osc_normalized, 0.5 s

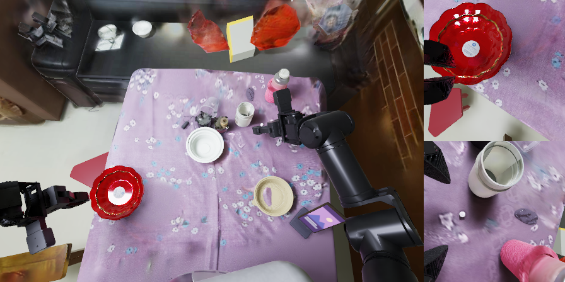R 585 -173 55, 43 15 -89, 34 -94 0, 92. L 223 461 117, 8 -15 -99, -49 85 -17, 12. Camera 208 22 887, 33 3 -94, 9 -100 0

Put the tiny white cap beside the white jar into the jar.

[0.061, 0.023, -0.132, 0.004, -0.006, -0.001, 0.32, 0.000, 0.000, 0.000, 0.000, 0.000, 0.000, 0.74]
